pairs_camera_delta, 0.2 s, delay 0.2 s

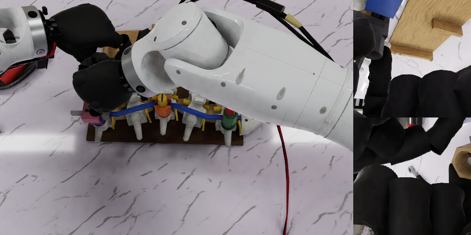R -132 -64 627, -10 -10 99, 97 -25 7, 22, tips -14 -126 207, -6 -152 199, -24 -125 103, -9 -127 94, 10 -120 89. L -121 -105 655, 39 64 66, 65 -70 29, 10, tips 6 151 190, 4 160 183, -15 136 94, 0 135 82, 16 127 79. Camera 700, -2 -35 -93

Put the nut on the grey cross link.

R: position x=+0 y=+1 z=+1 rotation rx=+0.7 ry=+7.6 rz=+20.6 grip=-17 thumb thumb_x=+0 thumb_y=+0 thumb_z=+0 index index_x=+0 index_y=+0 index_z=+0 | L: rotation rx=+0.0 ry=+0.0 rz=+0.1 grip=-10 thumb thumb_x=-1 thumb_y=+0 thumb_z=+0 index index_x=+0 index_y=+0 index_z=+0
